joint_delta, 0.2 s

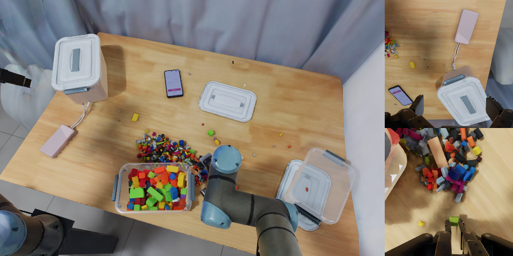R joints 92 -97 142 -135 -90 133, 317 -205 39, -1 0 -100, 76 -65 0, 12. L joints 73 -125 113 -102 -82 -15, 375 413 399, 44 1 -90, -1 100 1, 88. Camera 100 -175 897, 46 13 -88, 27 -96 0

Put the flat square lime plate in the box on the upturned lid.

R475423453621499475488
